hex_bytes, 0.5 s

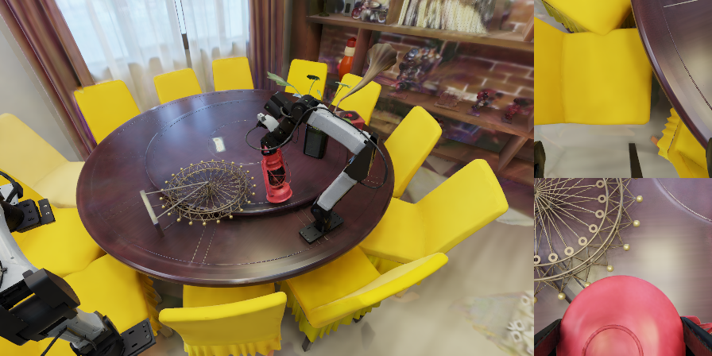R 10 547 810, -41 84 35, 63 -1 77, 68. L -627 531 416, -30 86 40, 81 2 58, 98. Camera 861, 0 65 76, 100 0 0

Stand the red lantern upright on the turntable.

79EB567BA7EB82E8175A0800800800800800800000
